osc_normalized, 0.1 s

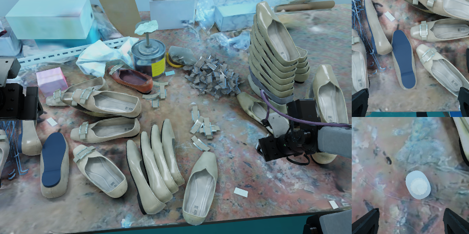R 294 -289 59, 45 13 -88, 23 -97 -3, 62. L 269 355 317, 48 2 -88, 0 -100 -2, 90. Camera -115 35 728, 64 -5 -77, -7 -100 0

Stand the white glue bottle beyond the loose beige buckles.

[0.032, 0.007, -0.058, 0.000, 0.000, 0.000, -0.34, 0.000, 0.000, 0.000, 0.000, 0.000, 0.000, -1.00]
